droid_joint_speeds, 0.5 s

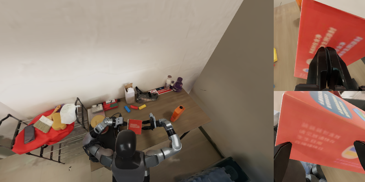R joints -58 -78 29 1 88 47 74, 238 -89 241, -10 98 -15, 77 -2 -63, 82. L joints -66 73 -19 -26 -68 44 -48, 242 26 250, 10 -91 -40, -99 -4 -16, 0. Camera -127 -39 1082, 66 0 -75, 2 -100 1

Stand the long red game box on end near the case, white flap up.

[-0.22, 0.25, 0.19, 0.40, 0.29, 0.48, -0.19, 0.00, -0.17, -0.03, -0.15, 0.21, 0.17, 0.06, -0.17, 1.00]
